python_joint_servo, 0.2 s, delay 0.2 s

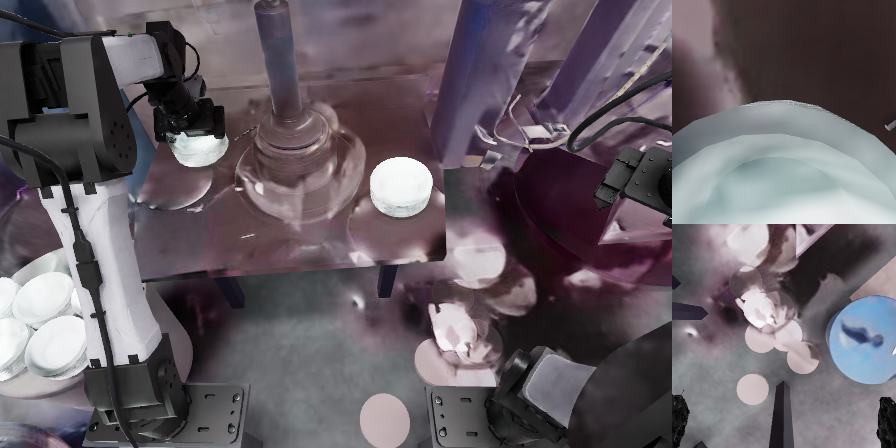R joints -38 66 67 -69 0 -1, 195 -381 187, 28 -22 -93, -61 -79 0, 94. L joints 7 130 105 -45 -1 -1, 515 295 38, 34 5 -94, 13 -99 0, 86. Camera -82 -9 561, 58 2 -81, 2 -100 -2
right.servo_j([-0.662, 1.160, 1.162, -1.204, 0.002, -0.011])
right.gripper.move(0.094)
left.servo_j([0.118, 2.262, 1.825, -0.783, -0.009, -0.017])
left.gripper.move(0.086)

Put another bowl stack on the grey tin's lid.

left.servo_j([0.124, 2.155, 1.952, -1.030, -0.005, -0.004])
left.gripper.move(0.077)
